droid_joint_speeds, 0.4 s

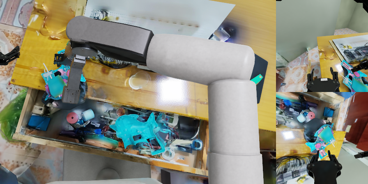R joints 95 3 -116 -74 4 -14 46, 428 137 194, 9 33 -94, 9 94 34, 36. L joints 8 20 -20 -117 1 53 -42, 469 317 239, 79 -24 -57, -30 -95 -1, 70. Camera 153 0 966, 23 -12 -97, -3 -99 12

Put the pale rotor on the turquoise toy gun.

[0.01, 0.02, 0.04, -0.07, 0.00, 0.06, 0.05, 0.00, 0.00, 0.00, 0.00, 0.00, 0.00, 0.00, 0.00, 0.00]
